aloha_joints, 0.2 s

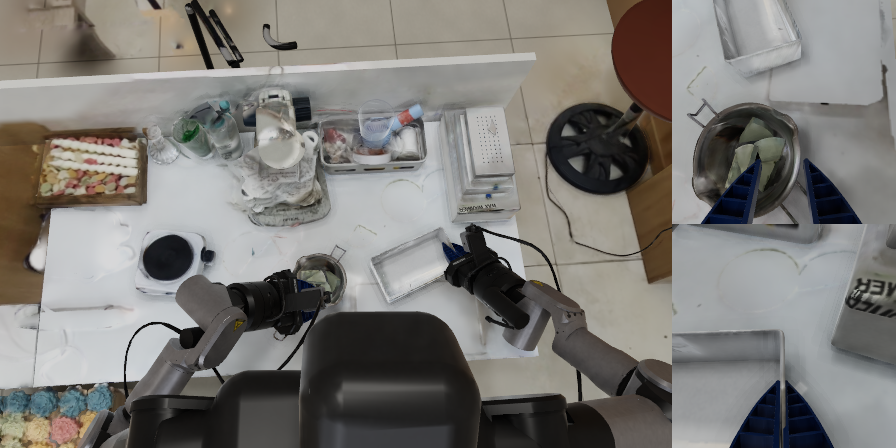R joints -12 -63 50 -96 -3 8 -34, 390 -253 22, 66 37 -65, 42 -90 -8, 2. L joints 2 32 -20 -130 -133 -75 -41, 256 52 108, 19 -59 -78, -98 -15 -13, 33. Camera 56 23 1235, 31 -2 -95, -1 -100 1
[0.028, 0.552, -0.358, -2.272, -2.325, -1.312, -0.712, 0.33, -0.209, -1.104, 0.865, -1.668, -0.059, 0.133, -0.589, 0.02]

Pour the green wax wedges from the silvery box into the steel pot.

[0.008, 0.584, -0.393, -2.266, -2.317, -1.286, -0.733, 0.31, -0.212, -1.100, 0.868, -1.661, -0.058, 0.134, -0.590, 0.00]
